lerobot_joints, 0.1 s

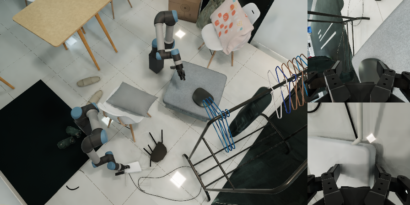R joints -204 -23 100 -174 -65 16, 650 -627 38, 27 34 -90, -56 -70 -44, 62. L joints -222 -89 114 196 -77 -281, 581 333 642, 70 -32 -64, -58 27 -77, 65. Camera 1166 -756 2529, -30 33 -90, 75 67 0
{"right_j1.pos": -203.8, "right_j2.pos": -22.5, "right_j3.pos": 99.8, "right_j4.pos": -174.1, "right_j5.pos": -65.0, "right_j6.pos": 16.0, "right_grip.pos": 72, "left_j1.pos": -222.2, "left_j2.pos": -88.6, "left_j3.pos": 113.7, "left_j4.pos": 196.2, "left_j5.pos": -76.9, "left_j6.pos": -281.5, "left_grip.pos": 76}

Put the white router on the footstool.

{"right_j1.pos": -206.0, "right_j2.pos": -23.5, "right_j3.pos": 102.0, "right_j4.pos": -175.2, "right_j5.pos": -61.6, "right_j6.pos": 14.0, "right_grip.pos": 25, "left_j1.pos": -222.2, "left_j2.pos": -88.6, "left_j3.pos": 113.7, "left_j4.pos": 196.2, "left_j5.pos": -76.9, "left_j6.pos": -281.5, "left_grip.pos": 77}
